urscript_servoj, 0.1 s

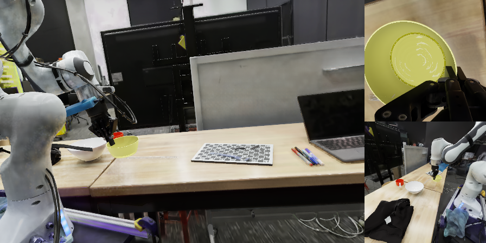R joints 14 -30 -8 -166 -24 134 25, 327 -3 117, 3 -24 -97, 0 97 -24, 5. Camera -376 -596 375, 90 37 -23, 36 -93 -11
servoj([0.2484, -0.5202, -0.1366, -2.9047, -0.4272, 2.3446, 0.4380])
rq_move(240)

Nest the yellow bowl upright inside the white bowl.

servoj([0.3317, -0.4095, -0.0697, -2.7745, -0.3429, 2.2796, 0.5017])
rq_move(255)
